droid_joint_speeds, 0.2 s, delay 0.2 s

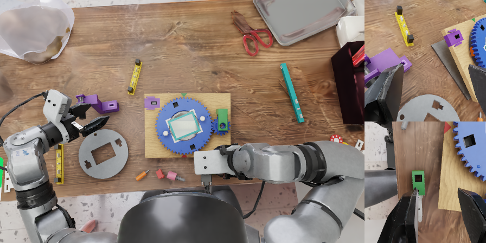R joints -54 -55 45 -56 63 89 8, 160 -80 98, 9 29 -95, 100 1 9, 39. L joints -16 47 23 -10 -17 63 -66, 292 211 134, 55 -65 -53, -57 -75 33, 67. Camera 106 9 737, 24 -1 -97, -5 -100 0

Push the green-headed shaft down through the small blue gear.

[-0.29, 0.39, 0.72, 0.58, 0.78, -0.17, -1.00, 0.52, 0.00, 0.00, 0.00, 0.00, 0.00, 0.00, 0.00, 0.15]
